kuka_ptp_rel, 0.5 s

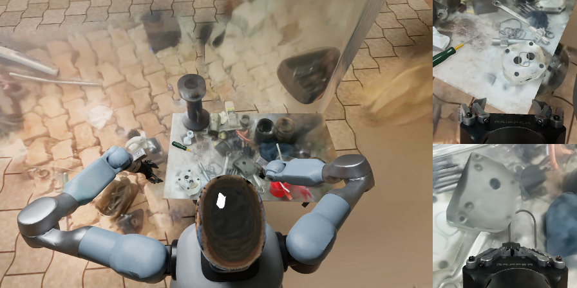R joints 16 43 -93 91 77 -27 22, 506 -250 23, 42 3 -91, 67 -68 29, 2. L joints -31 -20 83 -94 -43 24 45, 454 287 184, 14 -40 -91, -94 -33 0, 79. Camera -104 27 1370, 51 -2 -86, -7 -100 -2

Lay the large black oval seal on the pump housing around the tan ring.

R: PTP_REL {A1 2.83, A2 -2.48, A3 -0.10, A4 2.46, A5 -0.33, A6 -1.81, A7 -1.26}
R: GRIP(0.0)
L: GRIP(80.2)
